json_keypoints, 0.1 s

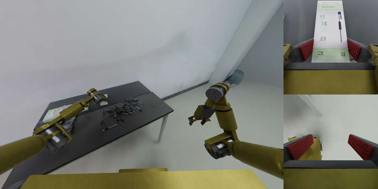R 414 -430 55, 1 -1 -100, 1 -100 1, 83. L 738 428 35, 58 20 -79, 32 -95 -1, 70. Base. Camera 58 -4 637, 80 0 -60, -2 -100 -2
{"right": {"points": [412.1, -428.4, 174.8, 413.3, -378.2, 54.2, 414.2, -481.2, 55.4]}, "left": {"points": [669.0, 404.3, 130.1, 752.5, 385.5, 34.7, 724.1, 470.5, 35.2]}, "base": [0.0, 0.0, 0.000]}

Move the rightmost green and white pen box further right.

{"right": {"points": [412.2, -428.4, 174.8, 413.4, -378.3, 54.2, 414.2, -481.2, 55.4]}, "left": {"points": [674.7, 401.1, 128.6, 756.6, 386.8, 33.3, 731.2, 462.6, 33.7]}, "base": [-0.2, 0.1, 0.000]}
